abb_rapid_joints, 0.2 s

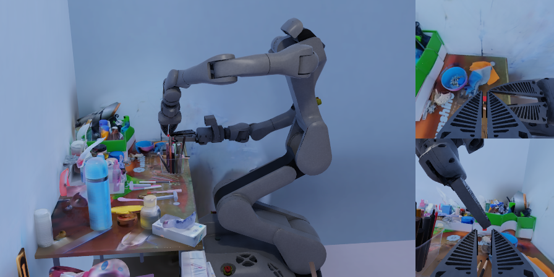R joints -108 0 0 -107 -7 21 2, 491 -199 103, 100 8 0, 8 -99 11, 29. L joints -21 19 108 -84 -74 31 -24, 516 -195 127, 5 -62 -78, -100 -8 0, 7. Camera 556 1842 838, -10 -93 -34, -99 11 0
T_ROB_R: MoveAbsJ [-107.9,0.3,-0.1,-107.0,-7.2,21.2,2.4], vmax, fine, tool0;
T_ROB_R: g_MoveTo 29.0;
T_ROB_L: MoveAbsJ [-20.8,19.5,107.8,-83.7,-73.7,30.6,-23.6], vmax, fine, tool0;
T_ROB_L: g_MoveTo 7.5;

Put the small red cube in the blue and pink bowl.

T_ROB_R: MoveAbsJ [-106.3,0.3,-0.2,-106.1,-7.3,20.3,2.5], vmax, fine, tool0;
T_ROB_R: g_MoveTo 29.9;
T_ROB_L: g_MoveTo 0.0;
